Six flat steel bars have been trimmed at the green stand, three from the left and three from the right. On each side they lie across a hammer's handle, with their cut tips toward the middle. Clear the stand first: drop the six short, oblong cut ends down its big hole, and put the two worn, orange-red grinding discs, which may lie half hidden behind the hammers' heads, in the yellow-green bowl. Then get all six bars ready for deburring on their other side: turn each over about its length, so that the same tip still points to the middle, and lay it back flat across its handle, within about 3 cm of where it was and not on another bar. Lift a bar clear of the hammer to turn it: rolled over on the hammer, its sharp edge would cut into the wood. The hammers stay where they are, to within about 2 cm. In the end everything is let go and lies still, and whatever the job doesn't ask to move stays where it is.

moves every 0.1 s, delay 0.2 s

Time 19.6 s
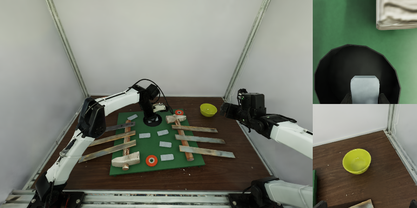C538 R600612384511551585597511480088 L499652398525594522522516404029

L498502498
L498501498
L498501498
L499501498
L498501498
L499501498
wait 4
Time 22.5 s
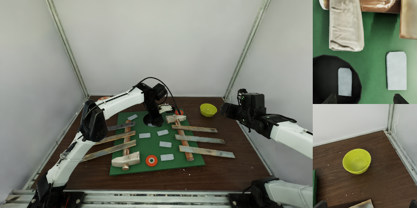C538 R600612384511551585597511480088 L508643386526595517525511404062

L512530476491495505500
L506540485491496507500
L503544490492497507500
L501540493493498507500
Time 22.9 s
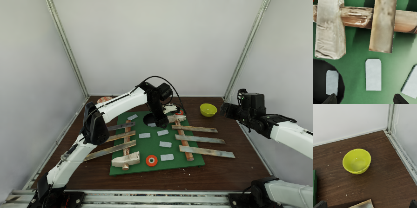C538 R600612384511551585597511480088 L513640378527595516529508405062

L501535495494499505500
L502532495495499505500
L502533495495499505500
L502532495495499505500
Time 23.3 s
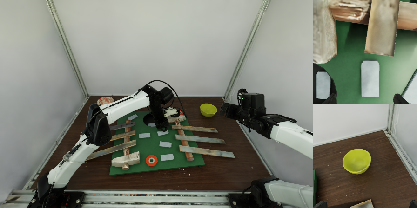C538 R600612384511551585597511480088 L513645378524596513530505405062

L502532495495499505500
L502531495496500504500
L503530496496500504500
L503529496496500504500
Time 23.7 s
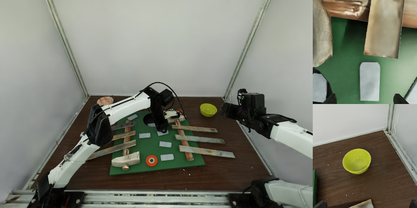C538 R600612384511551585597511480088 L513648377522597511531504405062

L503527496496500503500
L503525496497500503500
L503521496497500502500
L503520496497500502500
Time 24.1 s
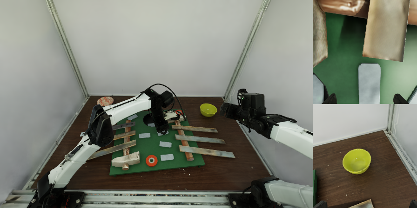C538 R600612384511551585597511480088 L512651377520597510531504405062

L503520496497500503500
L503519496497500503500
L503516496497500502500
L501506496
